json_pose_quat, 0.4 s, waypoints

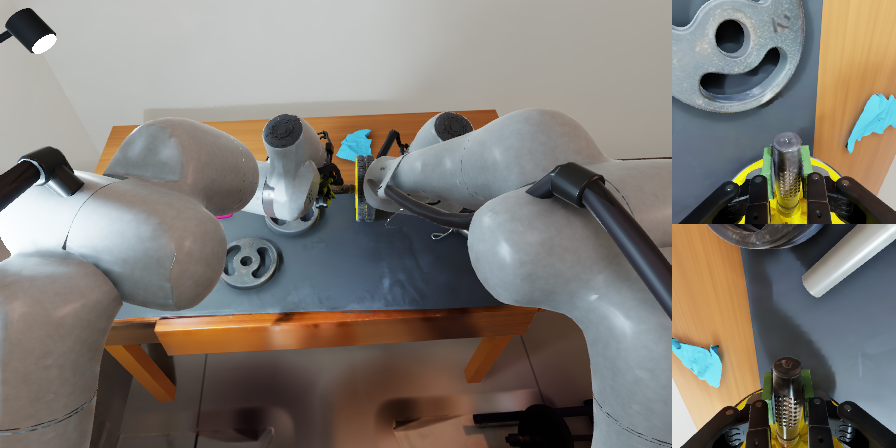R 733 -152 76, 43 12 -89, -90 -4 -44, 26. L 731 22 79, 43 -20 -88, 90 3 43, 25. Camera -2 -2 859, 63 1 -78, 0 -100 -1
{"right": {"position": [0.733, -0.152, 0.076], "rotation": [0.197, -0.711, 0.664, -0.122], "gripper": 0.026}, "left": {"position": [0.731, 0.022, 0.079], "rotation": [0.228, 0.692, 0.680, 0.087], "gripper": 0.025}}

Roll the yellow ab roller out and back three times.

{"right": {"position": [0.658, -0.155, 0.071], "rotation": [0.173, -0.711, 0.674, -0.099], "gripper": 0.000}, "left": {"position": [0.652, 0.016, 0.071], "rotation": [0.208, 0.692, 0.688, 0.066], "gripper": 0.000}}
